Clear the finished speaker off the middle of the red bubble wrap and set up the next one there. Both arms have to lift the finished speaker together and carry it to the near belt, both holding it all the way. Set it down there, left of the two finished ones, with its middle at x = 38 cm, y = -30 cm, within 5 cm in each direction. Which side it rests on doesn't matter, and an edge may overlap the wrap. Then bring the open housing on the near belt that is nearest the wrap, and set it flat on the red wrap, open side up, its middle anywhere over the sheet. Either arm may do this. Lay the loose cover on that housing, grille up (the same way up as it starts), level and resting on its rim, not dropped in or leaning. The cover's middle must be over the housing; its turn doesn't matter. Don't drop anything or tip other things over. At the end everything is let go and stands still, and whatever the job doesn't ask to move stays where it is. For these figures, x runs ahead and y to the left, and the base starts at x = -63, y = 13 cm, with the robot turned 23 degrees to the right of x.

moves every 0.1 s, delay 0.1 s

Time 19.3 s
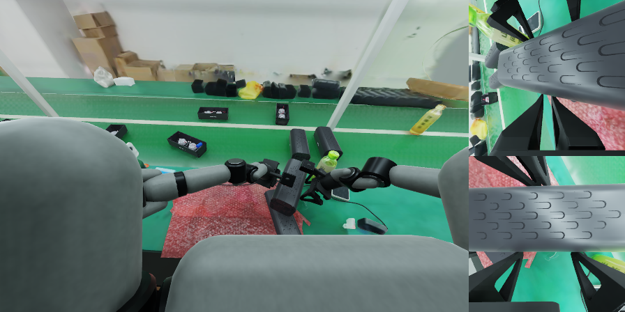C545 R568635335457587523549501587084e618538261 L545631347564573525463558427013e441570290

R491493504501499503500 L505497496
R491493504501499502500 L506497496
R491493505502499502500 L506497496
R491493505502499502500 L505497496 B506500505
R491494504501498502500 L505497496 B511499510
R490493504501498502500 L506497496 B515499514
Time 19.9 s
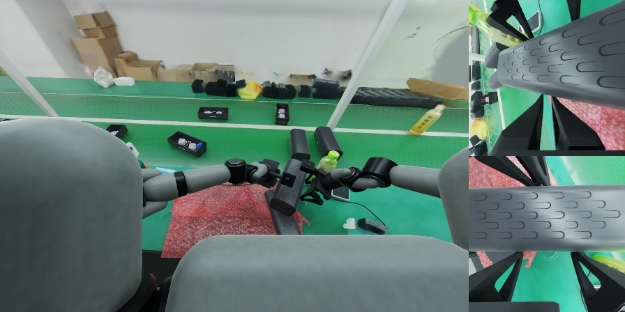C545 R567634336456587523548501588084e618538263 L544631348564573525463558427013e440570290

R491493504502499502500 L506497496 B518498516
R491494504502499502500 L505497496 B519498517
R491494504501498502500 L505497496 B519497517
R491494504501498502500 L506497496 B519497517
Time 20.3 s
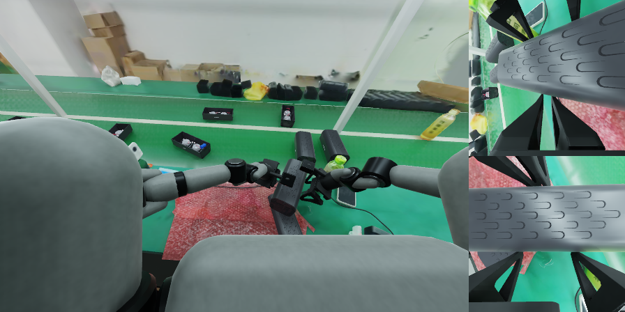C545 R571637343456587523548501588084e623540269 L549634354564573526463558427013e445572296

R491494504502499502500 L506497496 B519497517
R491494504502499502500 L506497496 B519497517
R491494504501499502500 L506497496 B519497517
R491494504501499502500 L505497496 B519497517
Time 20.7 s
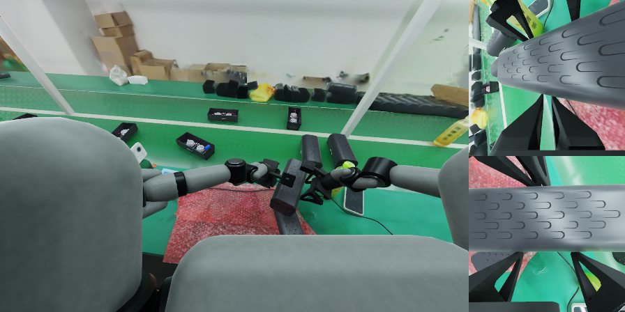C546 R566637332456587523548501588084e617540258 L544634344564573525463558427013e440572286

R491494504502499502500 L505497496 B519496517
R491494504502499502500 L506497496 B519496517
R491494504501499502500 L506497496 B519496517
R491493504501499502500 L506497496 B519497517
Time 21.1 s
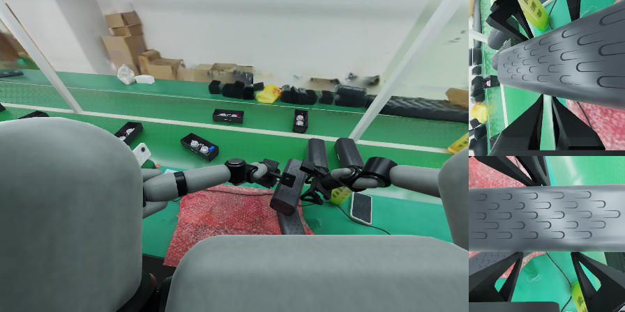C545 R569635338456587523547501588084e620538264 L546632350564573526464558427013e443570291

R491494504502499502500 L506497496 B519497517
R491494504502499502500 L505497496 B519497516
R490494504501499502500 L505497496 B519497517
R491494504501499502500 L506497496 B519497517
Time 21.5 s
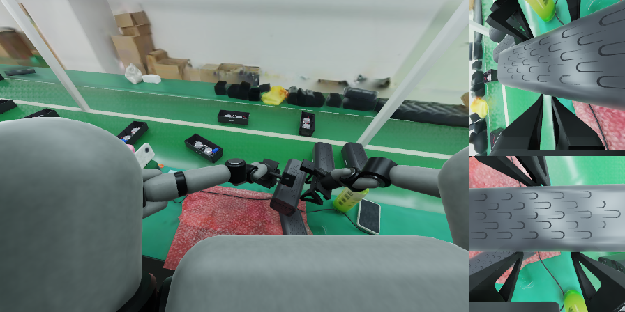C545 R569637340456587523547501588084e621540266 L546634351564573526464558427013e443573293

R491493504502499502500 L506497496 B519497517
R490493504502498503500 L506497496 B519498517
R491493504502498503500 L506497496 B519498517
R491494504502499502500 L506497496 B519498516
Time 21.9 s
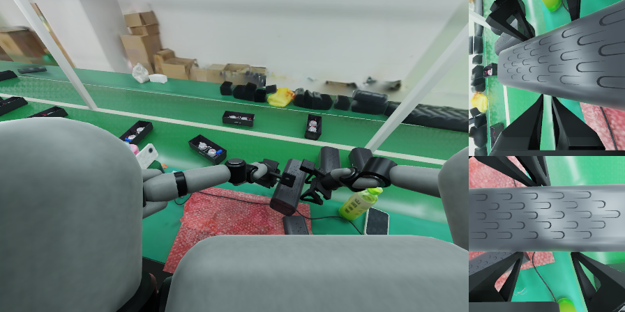C545 R569633339456587523548501588084e619537265 L546630351564573525463558427013e442569294

R491494504 L506497496 B519498516
R491494504 L506497496 B519498517
R491494504 L506497496 B520498517
R491494504 L506497496 B520499517
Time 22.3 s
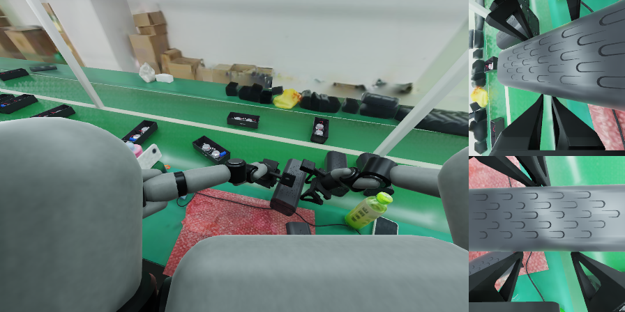C547 R570639335456587523548501588084e621542261 L547636347564573526463558427013e443575289

R491494504 L506497496 B520499517
R490494504 L506497496 B519499517
R491494504 L506497496 B519498517
R491494504 L506497496 B519498517
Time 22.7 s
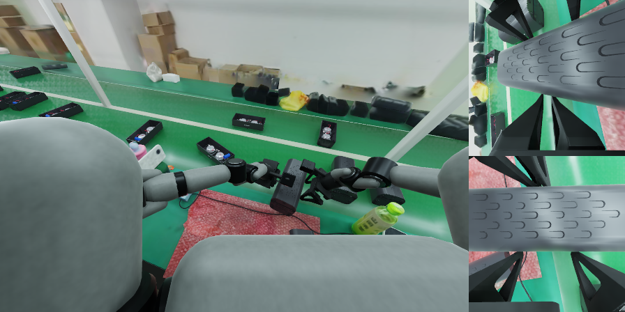C544 R566634335456587524549501587084e616537260 L543631347564573525462558428013e439570290

R491494504 L506497496 B519498517
R491494504 L506497496 B520498517
R491494504 L506497496 B520498517
R491494504 L506497496 B520498517
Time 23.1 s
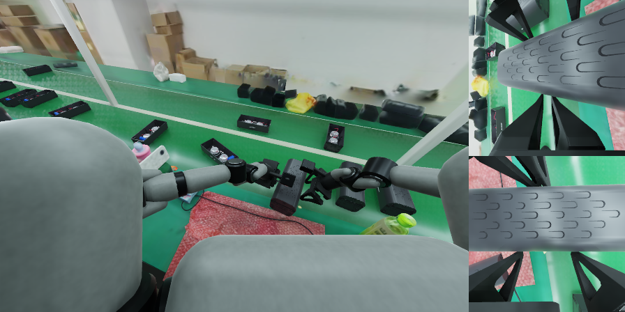C545 R570635337456587523547501588084e622539263 L547632348563573526464558427013e444571290

R491494504 L506497496 B519499517
R491494504 L506497496 B519499517
R491494504 L506497496 B519499516
R491494504 L506497496 B519498517
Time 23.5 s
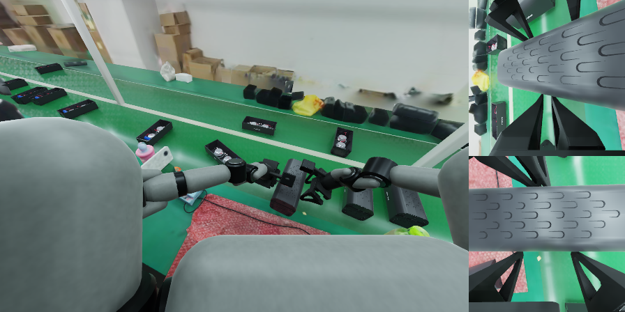C546 R568638336456587523547501588084e620541263 L545635348563573526464558427013e442574289

R491494504 L506497496 B520498517
R491494504 L506497496 B520498517
R491494504 L506497496 B520498517
R491494504 L506497496 B519498516
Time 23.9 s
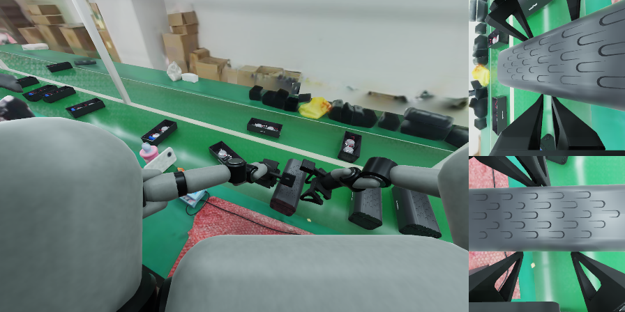C546 R564632336456587523547501588084e616535263 L541629348563573526464558427013e438568289

R491494504 L506497496 B519498517
R491494504 L506497496 B514499512
R491494504 L506497496 B509500507
R491494504 L506497496 B505500503
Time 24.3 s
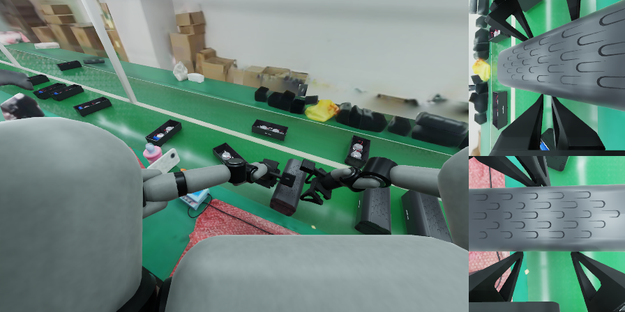C546 R570637334456587523548501588084e621540259 L548634346564573525463558427013e444573288

R491494504 L506497496
R491494504 L506497496
R491494504 L506497496
R491494504 L506497496
R503495504 L518498496
R516496505 L531499497
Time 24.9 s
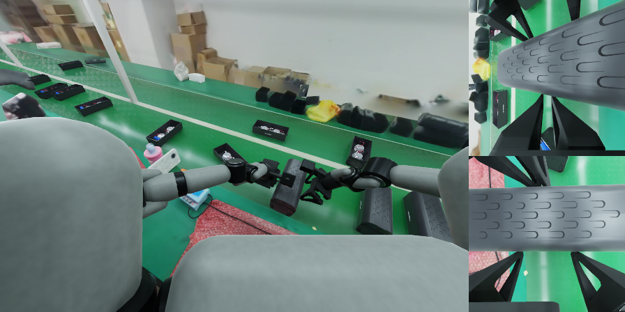C546 R571637334456587524549501587084e621540259 L548634346564573525463558427013e445573288

R527498504 L542499496
R530500502 L546499494500502498500
R527500502 L543499494499502498500
R525504502 L541504494499502498500
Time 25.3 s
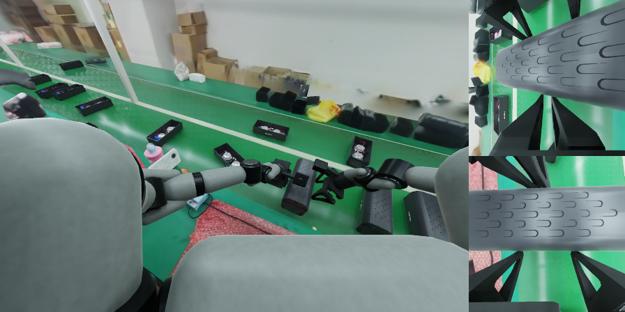C546 R584637334456586524549500587084e622537257 L561635346563573525463558427013e455577291

R525508503 L541508495
R516507502 L532507494
R508513502 L523512493
R504518505 L519519496
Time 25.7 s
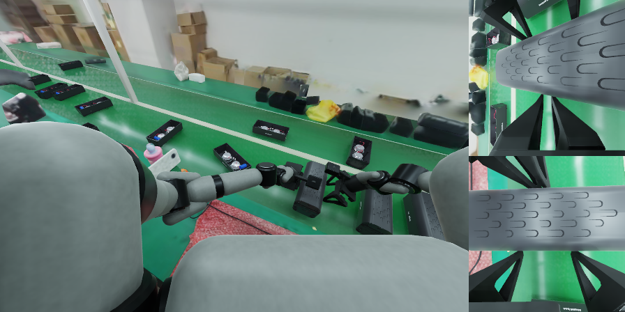C546 R595642334456587524549500587084e622539257 L572640346564573525462557427013e466581292

R501522503 L516523495
R497519503 L513519495
R494509506501499502500 L510508497
R493505507501499502500 L508504498
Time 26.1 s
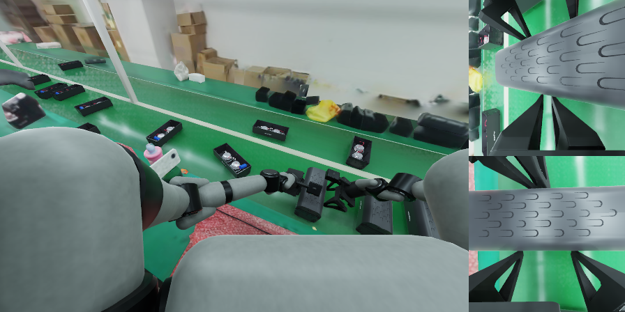C546 R598651333456587523549501587084e622545258 L575650345563574524462557427013e472583291

R493505507502499502500 L508505498
R496503504502499502500 L504503499
R498500500 L499501500
R498500500 L498501500
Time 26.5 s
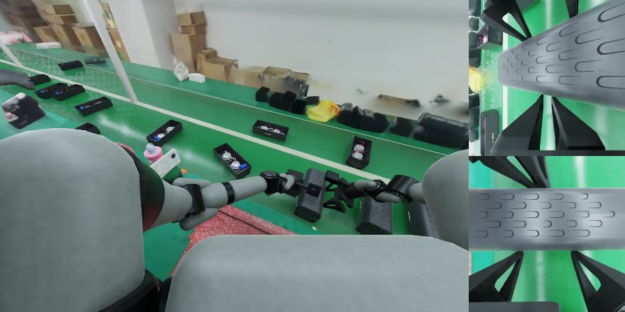C546 R599653334456586524548500588084e622547258 L576651346564573524462558428013e473584291

R500500499 L496501501
R502500498 L494502502
R504501497 L493502503
R506501496 L492502504
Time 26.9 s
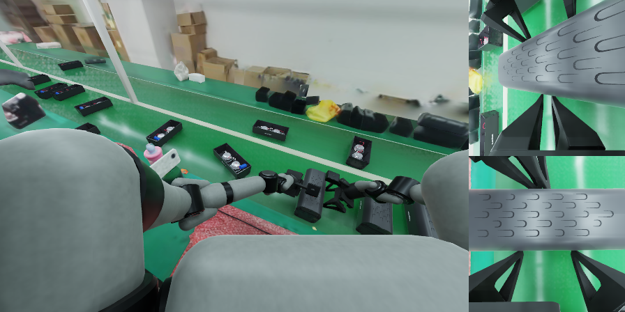C546 R599653334454585525547500588084e622548258 L576651346565572523461558428013e472584291

R508501495 L490502506
R509502495 L490502507
R508502496 L490503506
R507502497 L491503506
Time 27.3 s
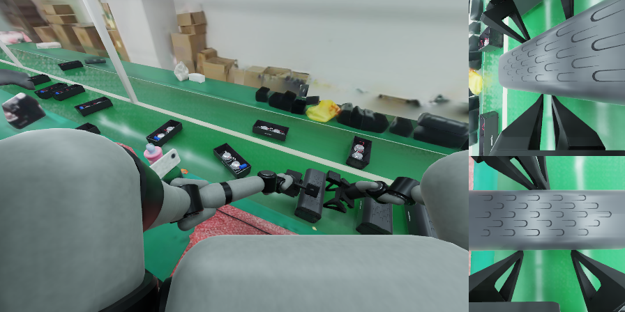C546 R599652334453585525547499589084e622547258 L575651346566572522461558428013e472584291

R506502497 L491503505
R506502497 L491503506
R506502497 L492503506
R505502496 L493504504
R503502497 L493504504
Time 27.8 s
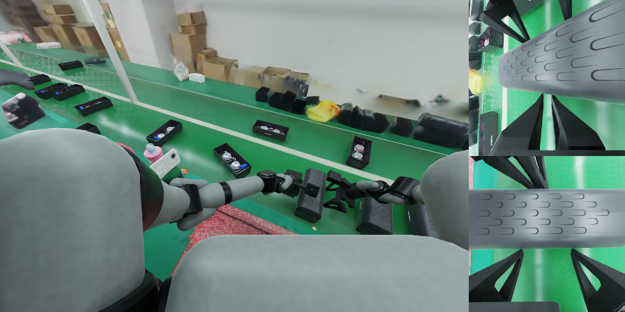C546 R599652334453585525547499588084e622547258 L575651345566572522461558428013e472584291

R501502498 L495503503
R500502498 L497502503
R500502499 L499500502
hold
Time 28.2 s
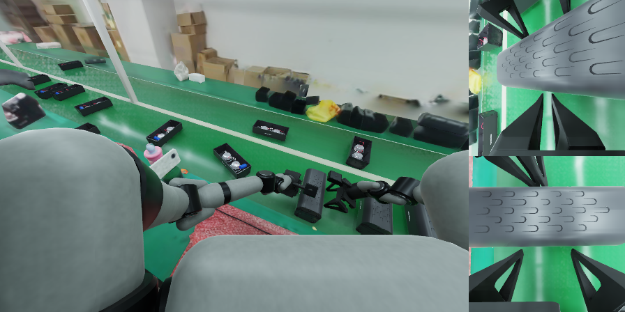C546 R600652334454585525547500588084e622547258 L574651346566572522461558428013e471584291

hold
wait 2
R500485500 L500485500
R500471499 L500470500
R498455504501498500500 L487462504504502504500
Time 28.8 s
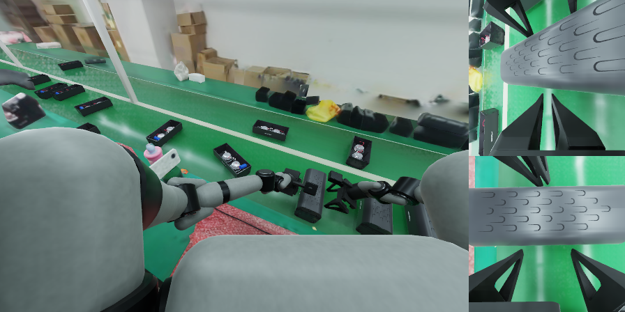C546 R600650333453585524547501588084e622545257 L573647347566572523463558427013e469582292

R496446510503497499500 L474464506506503507500
R486464515506494498490 L462484510506502510500
R479486518508492498490 L459500512507501511500
R472500517508491499495 L461507508507502511500
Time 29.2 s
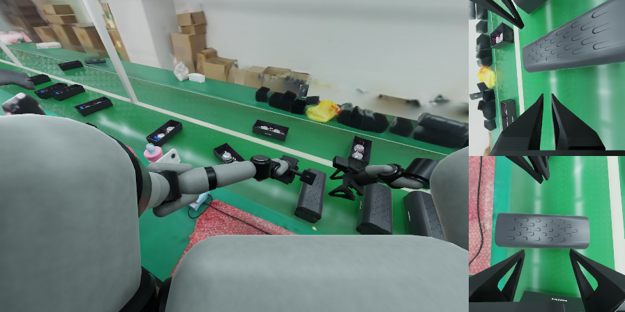C546 R597634337454585526542495591076e622534256 L564635351560575528456560433013e460574295

R478499512506494501500 L477504503504502507500
R480498515507494500493 L477500506505502506500
R479499519508493498493 L473500507506503508500
R471499522509491499500 L464502509507503510500
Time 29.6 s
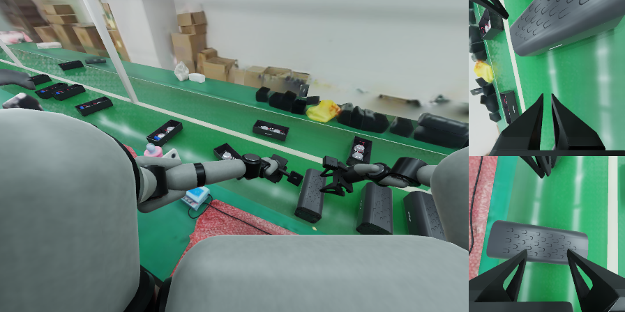C546 R589635341452583528533488594068e622539258 L553636354553578533449560438013e454570295

R480499514506494500500 L476503505505502506500
R481498514507495500493 L478501503505502506500
R478499517509493499492 L474501504506504508500
R470498521510491500500 L466500509507503509500
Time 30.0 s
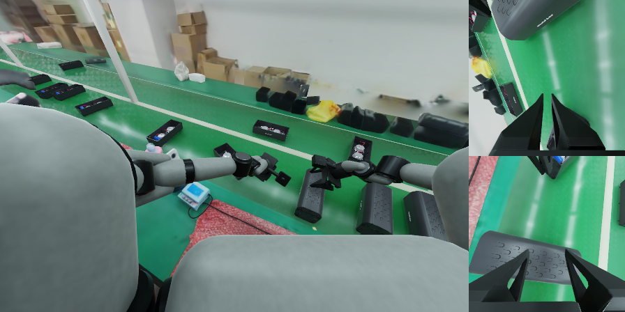C546 R580635348451581531522477595058e621545261 L540637357545581538440558445013e448565294

R480499514506494501500 L476500507505501506500
R482499514506494500493 L478502504505502506500
R480499518508492498493 L475501504506504507500
R471498521509491499500 L466501508507503509500
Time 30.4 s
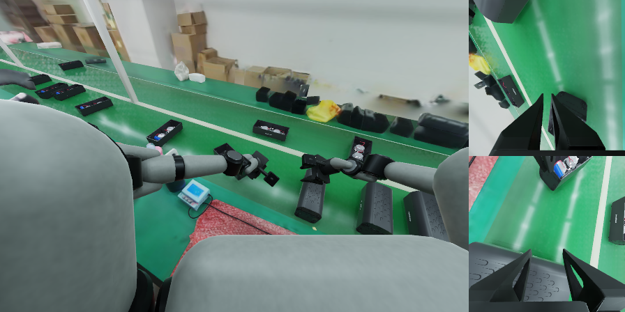C546 R573636353449579533513469594052e620550264 L530638361538582543435557450013e445561294

R479497513505494501500 L476500507505501506500
R481498513505494501493 L478501505505502506500
R480499518508492499493 L473502506506503508500
R471498521509491499500 L464502509507503510500
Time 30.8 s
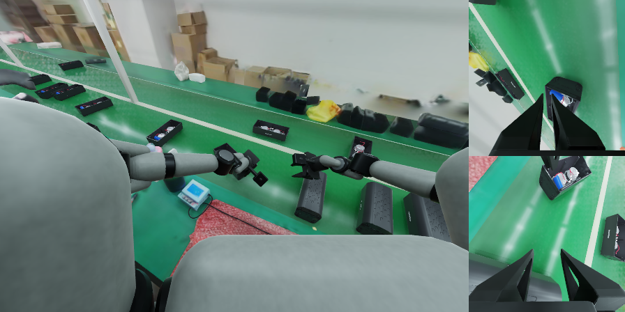C546 R565636359446577534504462592045e617556267 L520637364532581549429555456013e441556293

R478497513506494500500 L476501506505502506500
R480495515506494500493 L476503506504502506505
R480496519508492499493 L470504506505503508505
R471496522510490500500 L462503509507502510500
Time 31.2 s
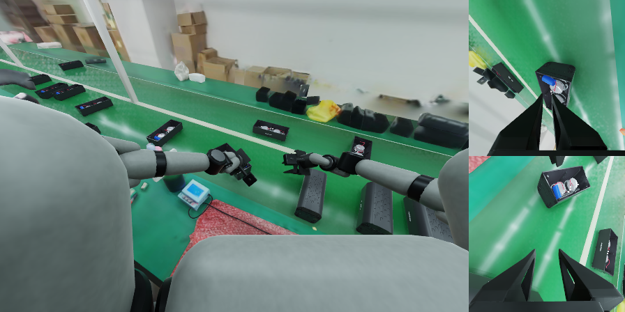C546 R556637365444575535493453588035e612563272 L508637368525579555422550463017e438553291

R478496513506494500500 L473503506505501507500
R478496515506494500492 L481507499502501504500
R475497520509491499492 L481510494502501503500
R471496520509490500500 L479511494502501504500
